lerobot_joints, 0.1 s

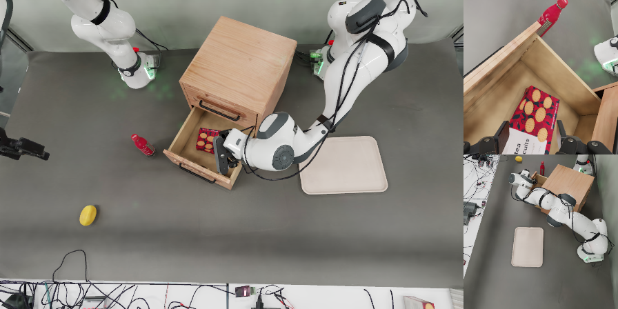R joints -4 51 -47 -78 -10 121 40, 503 -565 212, -38 -57 -73, -83 -13 54, 61. Camera 834 -478 1046, -34 -4 -94, -1 100 -4
{"j1.pos": -4.0, "j2.pos": 50.6, "j3.pos": -47.0, "j4.pos": -78.2, "j5.pos": -10.2, "j6.pos": 120.5, "j7.pos": 40.1, "grip.pos": 69}

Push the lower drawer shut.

{"j1.pos": -3.2, "j2.pos": 50.0, "j3.pos": -46.0, "j4.pos": -79.7, "j5.pos": -11.9, "j6.pos": 125.5, "j7.pos": 36.6, "grip.pos": 22}
